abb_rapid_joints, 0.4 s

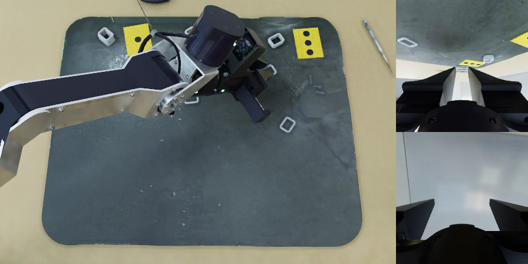R joints 22 2 0 3 32 -8, 233 -359 174, 98 -19 2, 19 97 -12, 88. L joints -51 123 81 2 8 7, 336 -110 54, 37 -67 -64, 88 48 0, 18. Camera -7 -5 706, 35 0 -94, -1 -100 -1
T_ROB_R: MoveAbsJ [21.7,1.6,0.3,2.7,32.3,-7.9], vmax, fine, tool0;
T_ROB_R: g_MoveTo 87.8;
T_ROB_L: MoveAbsJ [-50.8,123.4,81.0,2.1,7.7,6.6], vmax, fine, tool0;
T_ROB_L: g_MoveTo 18.4;

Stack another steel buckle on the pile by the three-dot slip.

T_ROB_L: MoveAbsJ [-48.6,129.3,88.5,-0.2,9.1,7.9], vmax, fine, tool0;
T_ROB_L: g_MoveTo 13.1;
